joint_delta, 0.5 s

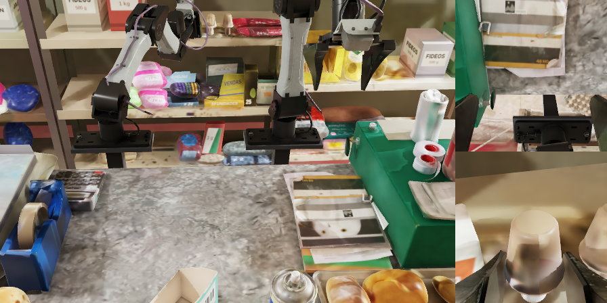R joints 162 156 106 63 0 -1, -675 -12 104, -93 30 22, 31 95 2, 43. L joints 10 85 110 -88 4 10, 270 272 316, 45 1 -89, -2 -100 -2, 87. Camera 1034 5 700, -82 6 -57, 6 100 2

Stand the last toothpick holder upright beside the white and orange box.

R501520507516503499486
